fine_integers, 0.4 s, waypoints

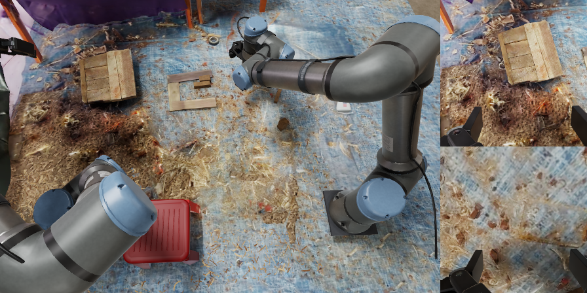R 565 -147 70, 0 -1 -100, 68 -74 1, 87. L 376 527 474, 49 1 -87, -2 -100 -2, 88. Camera -162 7 1031, 41 -2 -91, -4 -100 0
56469,-14720,7046,29158,11366,-142,8721,37563,52739,47440,-30275,306,-7973,8759

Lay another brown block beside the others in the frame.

53511,-28915,7399,25996,17475,-61,8760,37563,52740,47442,-30275,306,-7973,8760
